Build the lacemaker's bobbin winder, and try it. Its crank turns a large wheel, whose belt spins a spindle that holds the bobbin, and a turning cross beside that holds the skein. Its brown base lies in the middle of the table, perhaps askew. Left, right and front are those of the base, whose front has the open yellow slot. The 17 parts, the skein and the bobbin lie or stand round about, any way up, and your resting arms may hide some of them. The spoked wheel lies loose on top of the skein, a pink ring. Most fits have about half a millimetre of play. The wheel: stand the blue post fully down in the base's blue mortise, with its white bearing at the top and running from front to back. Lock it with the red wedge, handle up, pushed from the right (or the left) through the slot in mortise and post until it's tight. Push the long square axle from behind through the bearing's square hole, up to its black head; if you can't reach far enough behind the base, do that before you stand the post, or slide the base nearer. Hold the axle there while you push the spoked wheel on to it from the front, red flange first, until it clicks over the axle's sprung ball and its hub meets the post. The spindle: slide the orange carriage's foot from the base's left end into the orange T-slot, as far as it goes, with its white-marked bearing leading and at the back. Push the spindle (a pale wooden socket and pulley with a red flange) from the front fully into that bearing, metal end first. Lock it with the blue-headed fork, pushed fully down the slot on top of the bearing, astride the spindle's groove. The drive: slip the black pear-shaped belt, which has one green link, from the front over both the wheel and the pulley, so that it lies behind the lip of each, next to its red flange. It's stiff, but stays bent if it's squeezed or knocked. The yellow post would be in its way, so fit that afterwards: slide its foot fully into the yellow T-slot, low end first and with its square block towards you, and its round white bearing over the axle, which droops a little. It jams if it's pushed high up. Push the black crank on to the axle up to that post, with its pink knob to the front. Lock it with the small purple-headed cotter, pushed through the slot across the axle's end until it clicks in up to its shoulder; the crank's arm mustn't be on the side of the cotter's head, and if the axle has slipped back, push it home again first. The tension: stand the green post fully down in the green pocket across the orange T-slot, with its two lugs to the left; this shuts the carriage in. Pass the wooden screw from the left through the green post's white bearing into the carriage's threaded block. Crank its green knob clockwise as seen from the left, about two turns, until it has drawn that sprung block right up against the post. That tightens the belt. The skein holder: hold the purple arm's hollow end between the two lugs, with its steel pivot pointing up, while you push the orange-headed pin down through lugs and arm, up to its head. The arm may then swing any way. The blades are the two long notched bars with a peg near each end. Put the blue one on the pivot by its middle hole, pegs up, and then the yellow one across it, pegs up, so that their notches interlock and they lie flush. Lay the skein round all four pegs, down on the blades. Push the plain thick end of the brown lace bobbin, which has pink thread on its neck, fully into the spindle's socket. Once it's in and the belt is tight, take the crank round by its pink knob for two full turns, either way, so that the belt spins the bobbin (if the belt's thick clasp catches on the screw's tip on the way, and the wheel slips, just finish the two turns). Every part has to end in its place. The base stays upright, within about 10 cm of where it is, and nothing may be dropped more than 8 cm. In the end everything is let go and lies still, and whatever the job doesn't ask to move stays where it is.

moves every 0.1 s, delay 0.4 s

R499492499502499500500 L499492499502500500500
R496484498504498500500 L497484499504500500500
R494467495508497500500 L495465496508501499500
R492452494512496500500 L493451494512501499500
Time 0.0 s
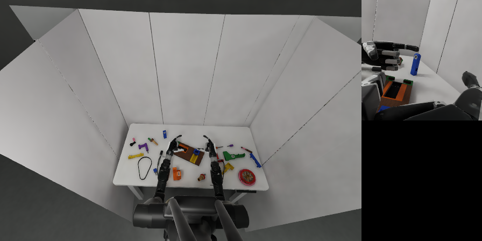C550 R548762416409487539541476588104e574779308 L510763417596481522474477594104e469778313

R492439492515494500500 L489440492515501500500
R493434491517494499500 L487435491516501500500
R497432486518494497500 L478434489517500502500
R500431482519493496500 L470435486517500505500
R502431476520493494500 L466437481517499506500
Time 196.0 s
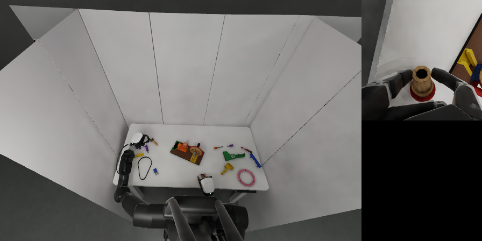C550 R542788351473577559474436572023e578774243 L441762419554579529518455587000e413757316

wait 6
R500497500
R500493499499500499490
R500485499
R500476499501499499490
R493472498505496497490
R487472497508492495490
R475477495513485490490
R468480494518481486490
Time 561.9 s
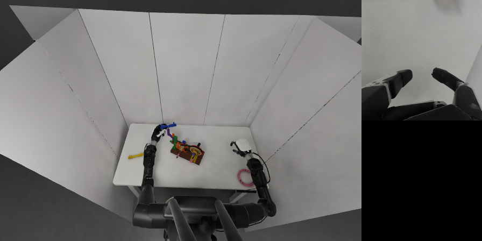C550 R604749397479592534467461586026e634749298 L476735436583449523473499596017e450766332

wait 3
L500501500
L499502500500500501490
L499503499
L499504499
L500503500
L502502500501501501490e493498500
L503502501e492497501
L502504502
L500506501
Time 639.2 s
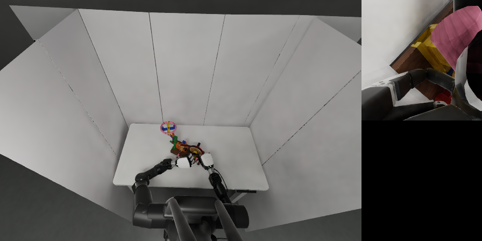C550 R544791392467585542465448578000e592780291 L536770382577533554562442447016e442757339

R498508497 L502524498497499507490
R498508496 L502524498497499507490
R497508496 L502524498497499507490
R497508497 L501524499497499507490
R498508497 L501524498497499507490
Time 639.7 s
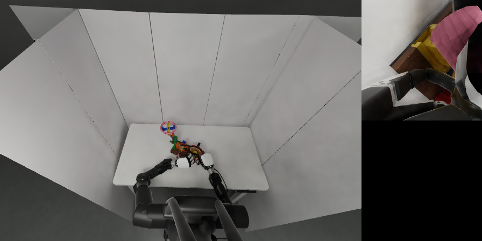C550 R544791392467585542465448578000e592780291 L536770383579530553559440446016e443758339

R498508496 L501524498497499507490
R498508497 L501524499497499507490
R498508497 L501524498497499507490
R498508496 L501524498497499507490
R497508496 L502524498497499507490
R497508497 L502524498497499507490
R498508497 L501524498497499507490
R498508496 L500500500500500500490
R498508496
R497508496 L500503500
R497508497 L500506499
R498508497 L504509496
R498508496 L507513494
R498508496 L507517495
R498508497 L506520495
R497508497 L505523495498501502490
R497508497 L504524495497499504490
R498508496 L504524495497500505490
R498508496 L504523494497501505490
R497508496 L504523494497501506490
R497507497 L503523494497501506490
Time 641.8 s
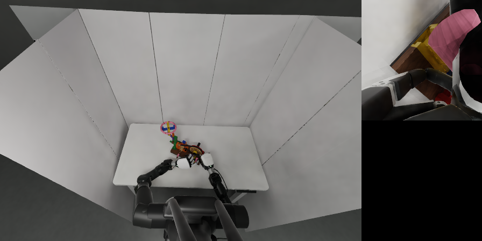C550 R545791393466584542466448578000e592780291 L537770383578527556559440446016e445760337

R498508496 L503523495497501506490
R498508496 L503523495497501506490
R497508497 L503523494497501506490
R497508496 L504523494497501506490
R498508496 L503523494497501506490
R498508497 L503523494497501506490
R497507497 L503523495497501506490
R497508496 L504523494497501506490
R498508496 L504523494497501506490
R498508497 L500500500500500500490
R498508497
R497507496 L501503499
R497507496 L500506500
R497508497 L500506500
R497508497 L497500501
R497508496 L493494502
R498508496 L494494501
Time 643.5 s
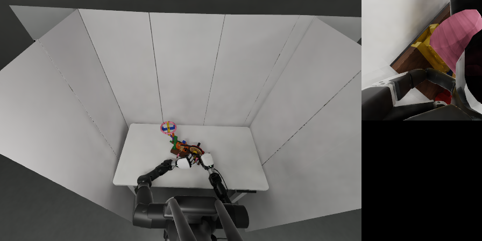C550 R545791393466585542466448578000e592780291 L537769383578527556559439447016e445760337

R498508496 L496497500
R498508496
R497508497
R497508496
R497507496
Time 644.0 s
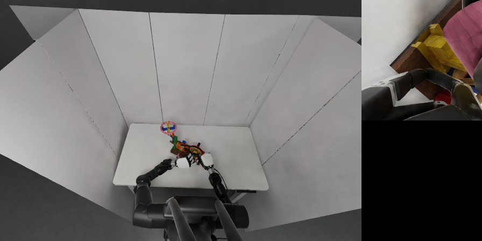C550 R545791393467585542465448578000e592780291 L536768383578528556560440447016e443760337

R498507497
R498508496
R497508496
R497508496
R497508497
R498508496
R498508496
R498508496 L504505498
R497507497 L508509496
R497507496 L509512495
R497508496 L509513496
R498508497 L508514496
R498508496 L506514496
R498508496 L506515496
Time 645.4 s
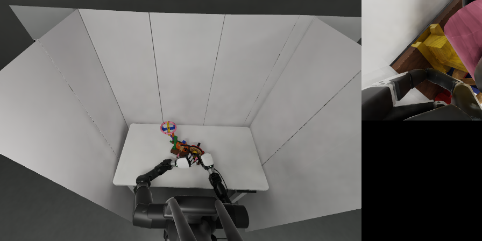C550 R545791393467585542465448578000e592780291 L536769383578528556559440447016e443760337

R497508496 L504517497
R497508496 L503519497498500504490
R497508496 L503518496498500504490
R497507496 L503518496498500504490
R498508497 L503518496498500504490
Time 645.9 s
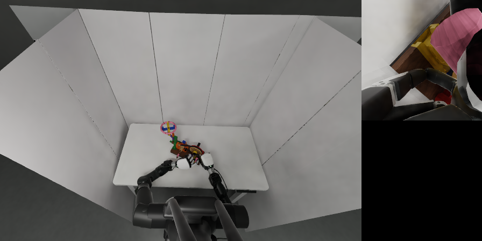C550 R545791393467585542465448578000e592780291 L536770383578526557559439447016e445762336

R498508496 L503518497498500504490
R497508496 L503518496498500504490
R497508496 L503518496498500505490
R498508497 L503518496498501505490
R498508496 L503518497498501505490
R498508496 L503518496498501505490
R497508496 L503518496498501505490
R497507497 L503518497498500505490
R498508497 L503518496498500505490
R497508496 L503518496498501505490
R497508496 L506522494498501505490
R497507496 L508526492498500505490
R498508496 L507530493498500504490
R498508496 L506534493498501505490
R497508496 L504535493496500508490
R497507496 L503534493496501508490
R497507496 L503534493496501508490
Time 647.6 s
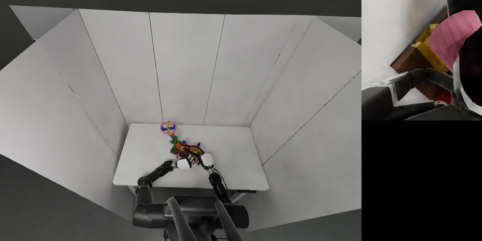C550 R545791393467585542466448578000e592780291 L537770383577524559559438448016e446762335

R497508496 L504534493496501508490
R496507496 L503534492495501508490
R497507496 L503534492495501508490
R497507496 L503534493495501508490
R497507496 L503534492495501508490
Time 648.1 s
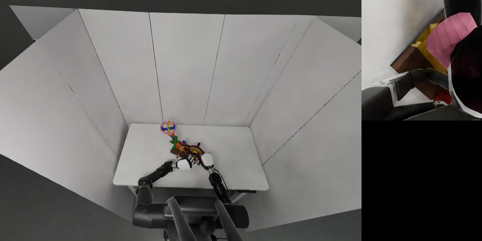C550 R545791393466585542466448578000e592780291 L537770383577523560559438448016e446763335

R497507496 L503534492495501508490
R496507496 L503534493496501508490
R496507496 L503534492496501508490
R496507496 L503534492495501508490
R497507496 L503534492495502508490
R497507496 L503534492495502508490
R496507496 L500500500500500500490
R496507496
R497507496 L502500499
R497507496 L503501498
R496507496 L503502499
R496507496 L503503499
R497507496 L503503498
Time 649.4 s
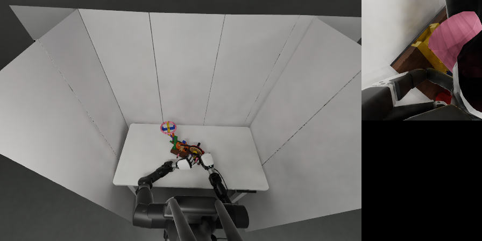C550 R545791393467585542466448578000e592780291 L537770383576523561559438448016e446763335

R497508496 L500497499
R496507496 L497490500
R496507496 L497492500
R497508496 L499495499
R497507496 L501497498
R497507496 L502497498
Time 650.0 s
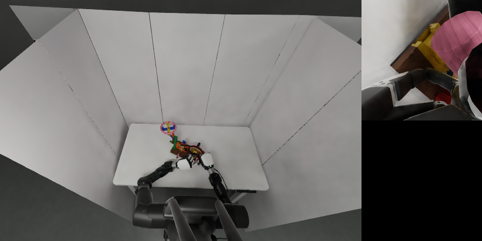C550 R545791393467585542466448578000e592780291 L537769383576524561560439449016e445763335

R496507496 L501497498
R496507496 L501497498
R496507496 L501497499
R497507496 L501498499
R497507496
R497507496
R496507496
R496507496
R497507496
R497507496 L505503497
R497508496 L508508494
R496507496 L509512494
R496507496 L509514495
R497507496 L508515496
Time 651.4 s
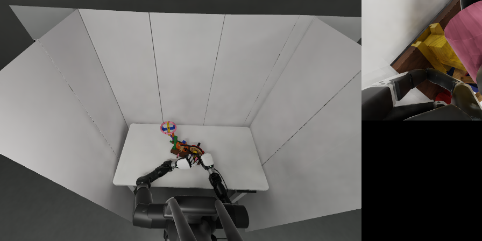C550 R545791393467585542465448578000e592780291 L536768383576525561561439449016e443762335

R497507496 L507516496
R497507496 L507517496e508507494
R496507496 L505517496499501503490e505506495
R496507496 L503519497498501503490
R496507496 L502520497497500505490
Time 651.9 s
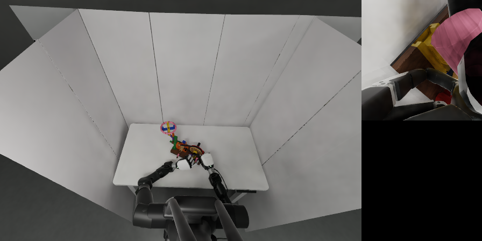C550 R545791393467585542465448578000e592780291 L537770383576521562559438449016e446763334

R497507496 L502520497497500505490
R497507496 L502520497497500505490
R496507496 L502520497497500505490
R496507496 L502520497497500505490
R497507496 L502520496497500505490
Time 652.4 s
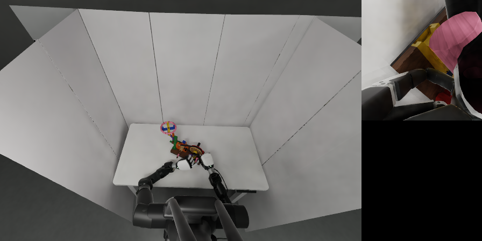C550 R545791393467585542466448578000e592780291 L537770383575521563559438449016e447764333

R497507496 L502519497497500505490
R497507496 L502520497497500505490
R496507496 L502520497497500505490
R496507496 L502520497497500505490
R496507496 L502520497497500505490
R497507496 L502520497497500505490
R497507496 L502520496497500505490
R497507496 L502520497497500505490
R496507496 L500500500500500500490
R496507496
R497507496 L500504500
R497507496 L500505500
R496507496 L500505500
R496507496 L502509498
R497507496 L503514496
R497508496 L503517497
R497507496 L503520496498499503490
R496507496 L503518496498499503490
R496507496 L503517496497500503490
R497507496 L503517496497501504490
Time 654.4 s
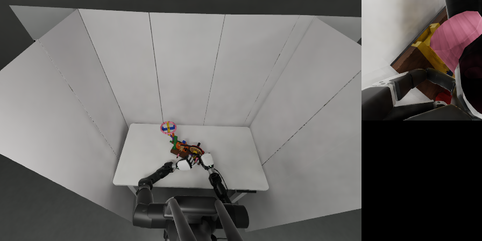C550 R545791393467585542466448578000e592780291 L537770383575520563560438449016e447764333

R497507496 L503517496497501504490
R497507496 L503517496497501504490
R496507496 L503517496497501504490
R496507496 L503517496497501504490
R496507496 L503517496497501504490
R497507496 L503517496497501504490
R497507496 L503518496497501504490
R496507496 L503518496497501504490
R496507496 L503518496497501504490
R497507496 L503517496497501504490
R497507496 L500510497497500504490
R496507496 L497503498497500504490
R496507496 L497505499497500504490
R497507496 L498507499498501503490
R497507496 L499507500
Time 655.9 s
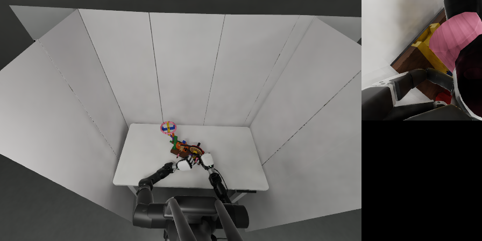C550 R545791393467585542466448578000e592780291 L537770383574519565560438449016e447765333

R497507496 L500508499
R497507496 L500508499e501504496
R496507496 L499508500
R496507496 L499506500
R497507496 L500506500
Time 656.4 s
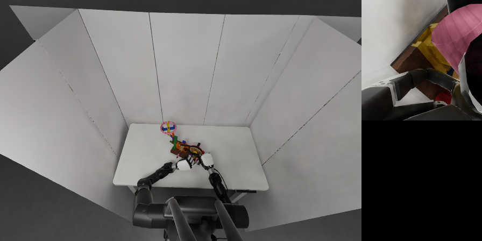C550 R545791393467585542465448578000e592780291 L536769383574521564561438450016e445764333

R497507496 L500505500
R496507496 L500504499
R496507496 L500504499
R497507496 L500504499
R497507496 L500503499
R497507496 L500503499
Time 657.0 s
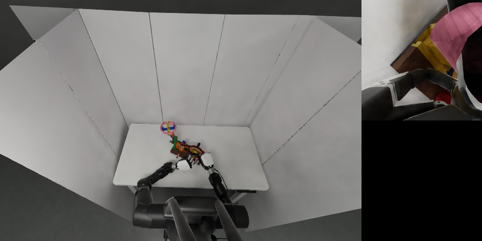C550 R545791393467585542465448578000e592780291 L536770382574522563561438450016e445764332

R497507496 L500503499
R496507496 L500503500
R496507496 L500502500
R497507496 L500502499
R497507496 L500502500
R497507496 L501502500
R496507496
R496507496
R497507496
R497507496
R497507496 L504506497
R496507496 L507510495
R497507496 L508513495
R497507496 L508517495
R496507496 L507521495e510507495
R496507496 L500500500500500500490
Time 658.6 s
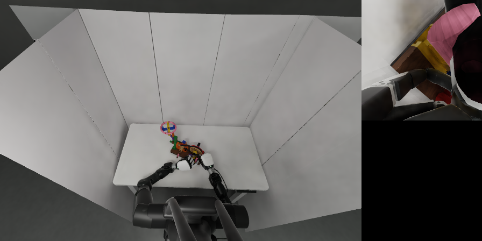C550 R545791393467585542465448578000e592780291 L536770382574521564561438450016e445765332

R496507496 L500500500
R497507496 L502501500
R497507496 L502498500
R497507496 L501498500
R496507496
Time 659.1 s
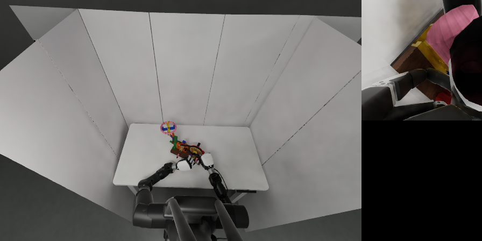C550 R545791393467585542466448578000e592780291 L536770382574520564560438450016e446765331

R496507496
R496507496 L504502499
R497507496 L507507498
R497507496 L505510499
R497507496 L503514500
R496507496 L502516499498498502490
R496507496 L502516499498498502490
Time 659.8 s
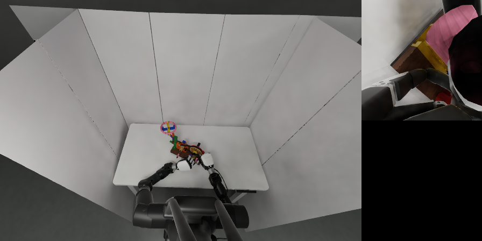C550 R545791393467585542466448578000e592780291 L536770382574520564560438450016e446765332

R497507496 L502516499498499502490
R497507496 L502516499498499502490
R496507496 L502516499498499502490
R496507496 L502516499498499502490
R497507496 L502516499498499502490
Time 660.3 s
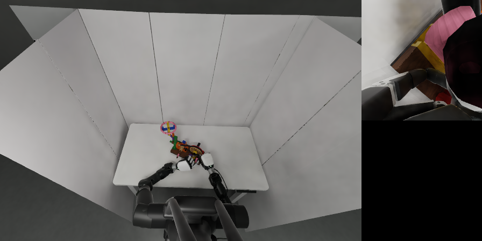C550 R545791393467585542466448578000e592780291 L537770382574519565560439449016e446765332

R497507496 L502516499498499502490
R496507496 L502516499498499502490
R496507496 L502516499498499502490
R497507496 L502516499498499502490
R497507496 L502516499498499502490
R496507496 L502516499498499502490
R496507496 L502516499498499502490
R497507496 L501509500498499502490
R497507496 L500502502498499502490
R496507496 L500503502497499502490
R496507496 L500504501e499502497
R497507496 L500504501
R497507496 L500503502
R496507496 L500504502
R496507496 L500504501
R497507496 L500503501
R497507496 L500504502
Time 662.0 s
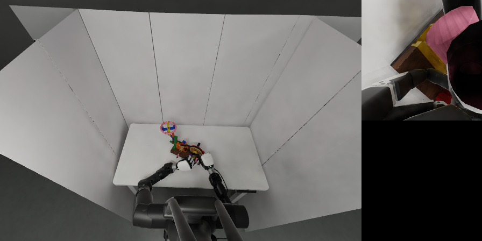C550 R545791393467585542466448578000e592780291 L537770382573521565561439450016e446765332

R497507496 L500504501
R496507496 L500503501
R496507496 L500504501
R496507496 L500504501
R497507496 L500503501
R497507496 L504508499
R496507496 L507513497
R496507496 L507517497
R497507496 L506521497
R497507496 L500500500500500500490
R496507496 L500500500500500500490
R496507496 L501495500
R497507496 L500494501
R497507496 L500495500
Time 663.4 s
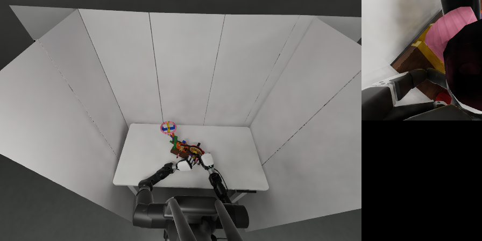C550 R545791393467585542466448578000e592780291 L537770382573520565561439450016e447766331

R496507496 L500495500
R496507496 L500495500
R497507496 L503500499
R497507496 L506505498
R496507496 L504508500
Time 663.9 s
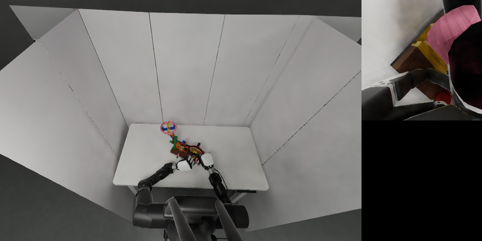C550 R545791393467585542466448578000e592780291 L537770382573520565561439450016e446766331

R496507496 L502511501
R496507496 L500500500
R497507496
R497507496 L501495499
R496507496 L502495499
R496507496 L501496499
